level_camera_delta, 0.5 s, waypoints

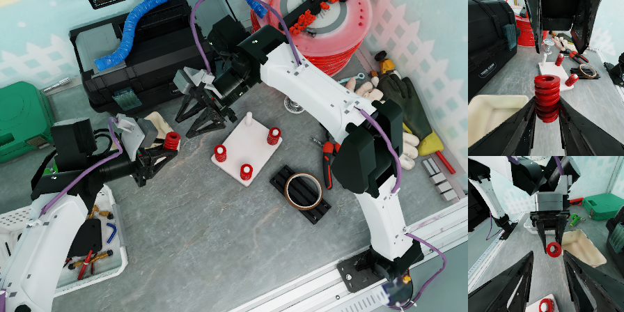R -94 554 253, -76 32 -57, -53 21 82, 45. L -139 611 224, 78 44 44, 57 -22 -79, 30. Camera 753, 0 95 32, 100 0 0

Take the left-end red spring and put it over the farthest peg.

R499490501504500502501 L506482498510507496470
